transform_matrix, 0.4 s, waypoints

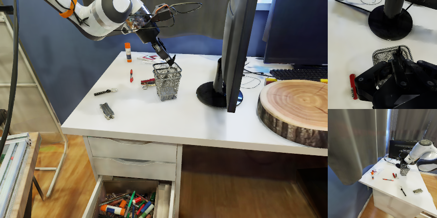R 560 445 159, 56 -12 -82, -18 -98 2, 10. Camera 310 -314 490, 23 79 -57, 96 -28 0
matrix: 0.809 -0.176 0.561 0.560 -0.130 -0.984 -0.121 0.445 0.574 0.025 -0.819 0.159; gripper: 0.010

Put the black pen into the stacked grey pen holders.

matrix: 0.815 -0.176 0.551 0.562 -0.146 -0.984 -0.099 0.449 0.560 0.001 -0.828 0.144; gripper: 0.000
